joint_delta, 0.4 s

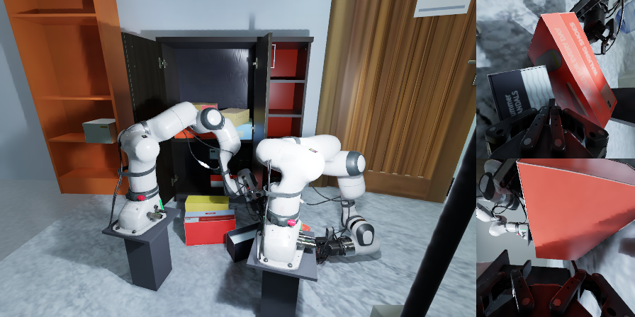R joints -35 91 -16 -79 38 78 -103, 217 -421 121, -30 95 -11, 14 -7 -99, 82. L joints -31 65 -20 -101 -58 160 79, 312 -209 142, -32 -50 -81, -80 -32 52, 1. Camera -730 -333 921, 91 26 -33, 27 -96 1

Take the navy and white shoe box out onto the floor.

R499499499499501499498499 L497506501508502502496499
